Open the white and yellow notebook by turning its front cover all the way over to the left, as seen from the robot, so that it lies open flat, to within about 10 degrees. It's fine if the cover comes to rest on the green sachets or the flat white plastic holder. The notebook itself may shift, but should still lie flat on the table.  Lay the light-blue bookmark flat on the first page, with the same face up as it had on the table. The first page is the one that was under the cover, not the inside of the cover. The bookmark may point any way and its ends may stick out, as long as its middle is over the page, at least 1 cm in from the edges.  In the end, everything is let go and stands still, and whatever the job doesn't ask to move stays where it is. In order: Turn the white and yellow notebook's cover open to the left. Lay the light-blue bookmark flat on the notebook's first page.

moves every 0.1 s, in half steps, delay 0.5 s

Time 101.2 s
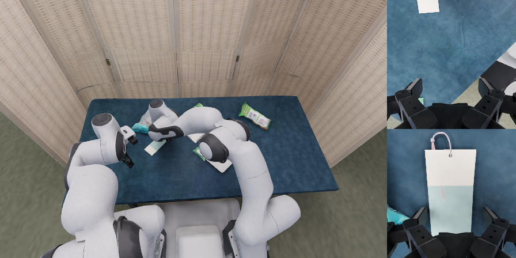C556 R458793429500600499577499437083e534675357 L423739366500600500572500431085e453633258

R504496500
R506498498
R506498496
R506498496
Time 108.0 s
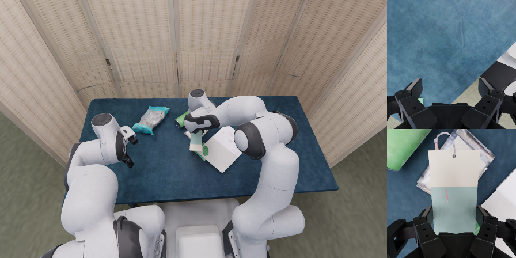C556 R514774431502600499600498497063e564647346 L423739366500600500572500431085e453633258

R561476510502472506490
R565476511502470506490
R571474511502470506490
R563474513502472506490
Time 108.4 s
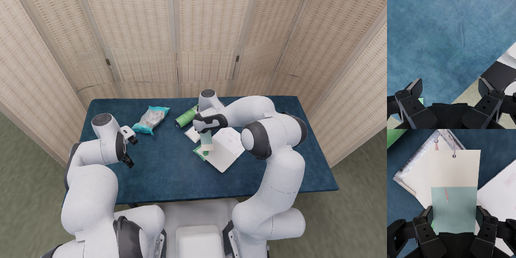C556 R526774431503600499599497510063e569645344 L423739366500600500572500431085e453633258

R569474513501470508490
R571476513501468508490
R563476515501472508490
R567486515502470506490
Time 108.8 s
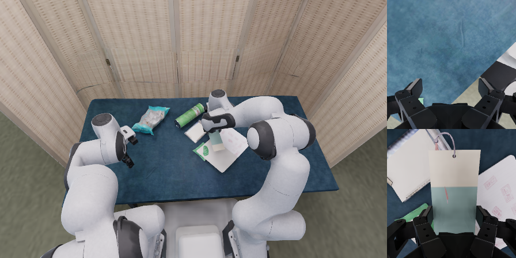C556 R538774431503600499597497524063e573643342 L423739366500600500572500431085e453633258

R567496517502468506490
R555498516502472506490
R541524519504478506490
R525550522504482506490
